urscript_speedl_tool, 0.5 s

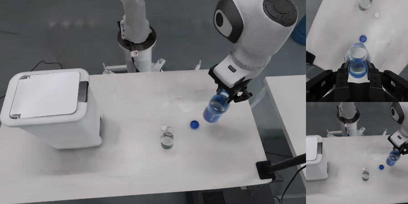R 246 572 335, 1 100 1, -57 0 82, 31. Camera 881, 1 88 47, 100 -1 0

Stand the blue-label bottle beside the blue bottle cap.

speedl(in_tool([0.090, -0.040, 0.123, 0.00, 0.00, 0.00]), a=5)
rq_move(255)
